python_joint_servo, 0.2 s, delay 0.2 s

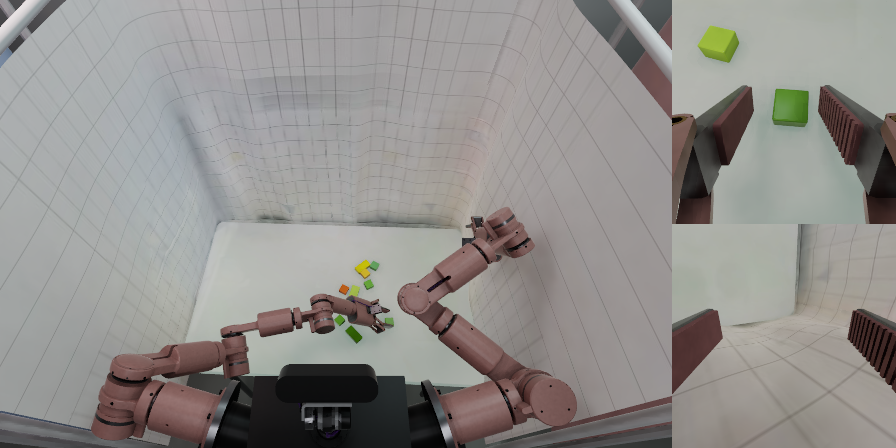R joints -157 -124 -3 -106 101 -90 36, 474 -411 332, 55 2 -83, 83 -2 55, 81. L joints -122 -120 149 -57 -20 44 6, 340 -186 38, 10 -68 -73, -99 -13 -1, 48. Camera -132 -23 1340, 55 1 -83, 0 -100 -1
right.servo_j([-2.746, -2.170, -0.048, -1.853, 1.763, -1.565, 0.628])
right.gripper.move(0.081)
left.servo_j([-2.130, -2.087, 2.606, -0.987, -0.342, 0.775, 0.101])
left.gripper.move(0.048)

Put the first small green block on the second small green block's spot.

left.servo_j([-2.124, -2.091, 2.607, -0.969, -0.343, 0.757, 0.109])
left.gripper.move(0.050)
